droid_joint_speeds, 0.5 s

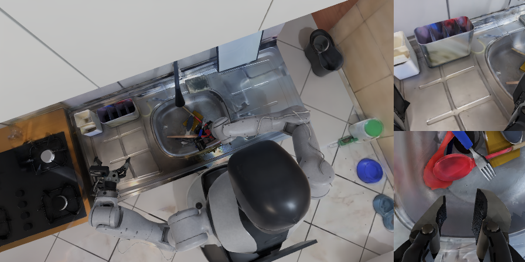R joints -26 -67 8 -106 -45 -22 85, 340 7 41, 19 14 -97, 95 21 22, 29. L joints 96 -73 -149 -118 15 -50 -71, 352 453 271, 90 -34 -28, -36 -93 -2, 121. Camera 194 137 1345, 13 -5 -99, -35 -94 0

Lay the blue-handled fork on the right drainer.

[0.27, -0.33, -0.34, 0.48, 0.22, -0.62, -0.33, 0.77, 0.00, 0.00, 0.00, 0.00, 0.00, 0.00, 0.00, 0.00]
